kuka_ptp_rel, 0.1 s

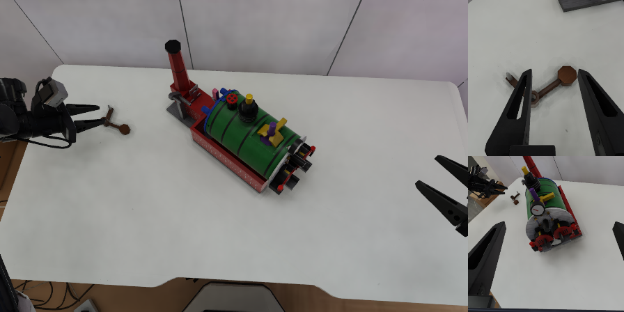R joints -23 94 -21 -54 68 8, 316 -301 279, 71 70 -11, 61 -68 -41, 97. L joints 20 150 -100 15 -59 58, 517 364 82, 49 -73 -48, -82 -58 4, 42. Camera 146 11 729, 39 1 -92, 4 -100 0

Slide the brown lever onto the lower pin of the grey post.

L: PTP_REL {A1 1.17, A2 1.16, A3 -0.58, A4 0.29, A5 -1.23, A6 1.66}
L: GRIP(43.5)
